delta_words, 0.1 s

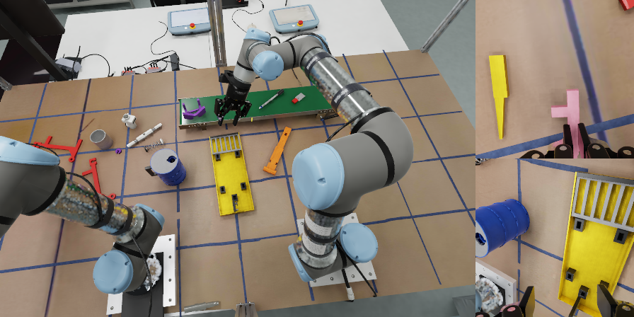R -56 776 509, -31 84 -44, 85 45 27, 62. L -806 972 281, -1 100 1, 99 1 -12, 10. Camera 1019, -2 91 42, 100 2 0

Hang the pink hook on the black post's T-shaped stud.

R right 7 up 87 near 9 tipnear 5 tipleft 10 close 1 L right 0 close 10
